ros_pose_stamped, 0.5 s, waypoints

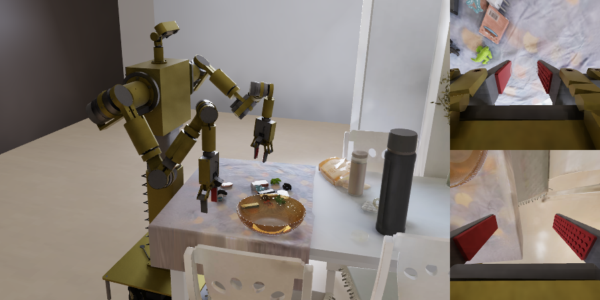R 409 -438 137, 0 -1 -100, -1 -100 1, 83. L 431 177 108, -13 8 -99, -94 29 15, 42. Camera 939 -1744 871, -32 88 -34, 94 34 0
right_pose: {position: {x: 0.4091, y: -0.4385, z: 0.1369}, orientation: {x: 1.000, y: -0.006, z: 0.000, w: 0.006}}
right_gripper: {position: 0.0830}
left_pose: {position: {x: 0.4314, y: 0.1766, z: 0.1078}, orientation: {x: 0.590, y: -0.804, z: -0.070, w: 0.030}}
left_gripper: {position: 0.0418}

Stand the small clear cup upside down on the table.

right_pose: {position: {x: 0.4089, y: -0.4384, z: 0.1367}, orientation: {x: 1.000, y: -0.006, z: 0.000, w: 0.006}}
left_pose: {position: {x: 0.4212, y: 0.2455, z: 0.0453}, orientation: {x: 0.639, y: -0.729, z: -0.195, w: -0.148}}
left_gripper: {position: 0.0405}
